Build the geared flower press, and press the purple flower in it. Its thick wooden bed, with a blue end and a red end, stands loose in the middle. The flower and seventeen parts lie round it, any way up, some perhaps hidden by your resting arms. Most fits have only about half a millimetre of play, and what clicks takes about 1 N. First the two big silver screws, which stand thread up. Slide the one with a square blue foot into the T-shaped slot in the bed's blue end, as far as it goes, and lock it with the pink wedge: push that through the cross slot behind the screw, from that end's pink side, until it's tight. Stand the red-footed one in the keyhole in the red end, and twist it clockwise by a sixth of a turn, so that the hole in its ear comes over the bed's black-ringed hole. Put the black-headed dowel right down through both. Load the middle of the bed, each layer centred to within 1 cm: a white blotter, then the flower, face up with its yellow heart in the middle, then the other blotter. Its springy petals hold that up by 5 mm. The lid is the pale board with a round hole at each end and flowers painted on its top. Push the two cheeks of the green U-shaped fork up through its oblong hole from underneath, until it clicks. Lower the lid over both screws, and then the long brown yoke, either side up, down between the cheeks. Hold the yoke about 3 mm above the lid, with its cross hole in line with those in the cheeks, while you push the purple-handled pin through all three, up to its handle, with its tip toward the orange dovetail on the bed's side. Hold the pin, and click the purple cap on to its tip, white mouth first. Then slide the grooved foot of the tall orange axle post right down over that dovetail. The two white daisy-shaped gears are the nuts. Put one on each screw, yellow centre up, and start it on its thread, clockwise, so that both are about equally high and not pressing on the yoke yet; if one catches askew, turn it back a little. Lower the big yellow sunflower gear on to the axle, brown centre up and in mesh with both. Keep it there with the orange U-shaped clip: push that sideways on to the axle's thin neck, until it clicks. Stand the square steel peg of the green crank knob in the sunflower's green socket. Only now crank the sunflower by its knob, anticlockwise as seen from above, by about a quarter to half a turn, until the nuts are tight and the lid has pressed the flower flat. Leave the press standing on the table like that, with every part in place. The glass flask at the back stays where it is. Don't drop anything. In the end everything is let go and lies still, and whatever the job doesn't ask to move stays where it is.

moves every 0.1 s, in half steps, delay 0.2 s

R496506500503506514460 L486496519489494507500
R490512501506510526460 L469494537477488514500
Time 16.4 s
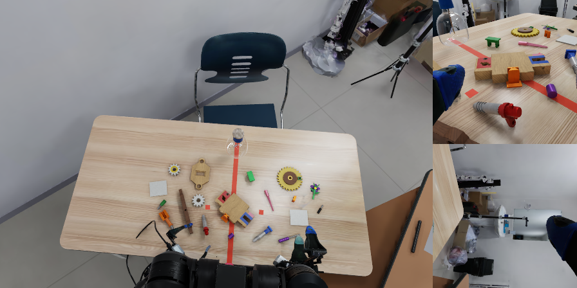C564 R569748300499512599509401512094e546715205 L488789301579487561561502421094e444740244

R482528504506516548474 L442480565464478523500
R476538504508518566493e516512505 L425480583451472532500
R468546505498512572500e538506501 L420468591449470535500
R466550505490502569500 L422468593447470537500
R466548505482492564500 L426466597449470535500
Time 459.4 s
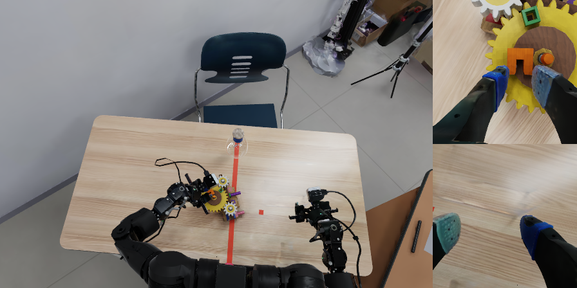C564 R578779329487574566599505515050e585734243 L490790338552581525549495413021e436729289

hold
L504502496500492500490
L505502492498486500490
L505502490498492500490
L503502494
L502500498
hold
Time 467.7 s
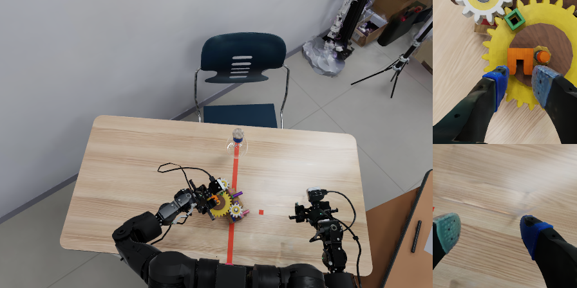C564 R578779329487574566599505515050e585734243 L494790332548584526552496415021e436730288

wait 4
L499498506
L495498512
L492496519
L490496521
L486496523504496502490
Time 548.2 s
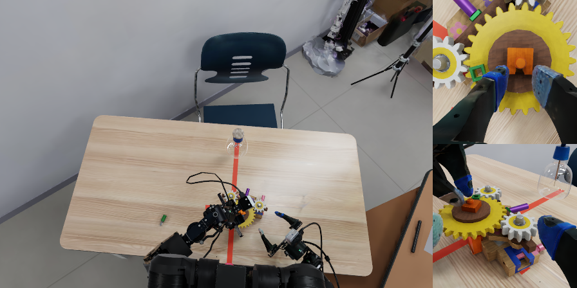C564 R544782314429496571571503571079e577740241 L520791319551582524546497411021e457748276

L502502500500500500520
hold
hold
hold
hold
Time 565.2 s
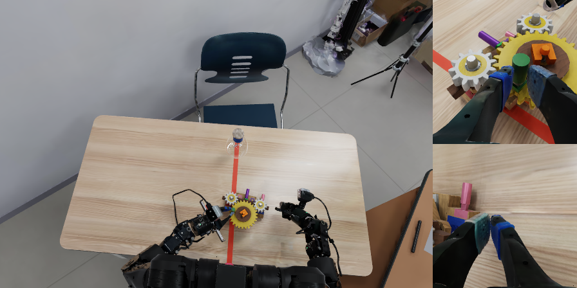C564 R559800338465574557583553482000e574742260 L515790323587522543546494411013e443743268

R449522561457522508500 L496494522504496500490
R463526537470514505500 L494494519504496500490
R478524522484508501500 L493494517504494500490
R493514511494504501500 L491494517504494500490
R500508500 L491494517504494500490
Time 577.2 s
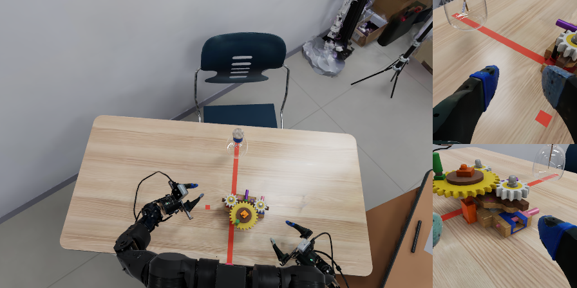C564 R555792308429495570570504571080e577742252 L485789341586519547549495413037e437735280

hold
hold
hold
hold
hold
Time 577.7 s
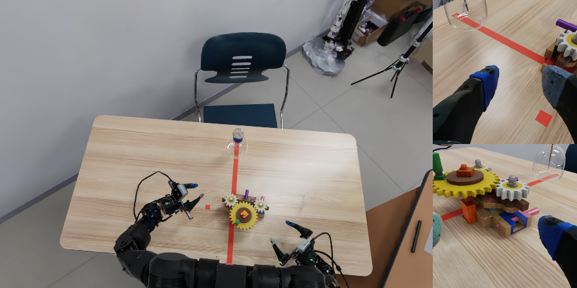C564 R555792308429495570570504571080e577742252 L485789341586519547549495413037e437735280

done
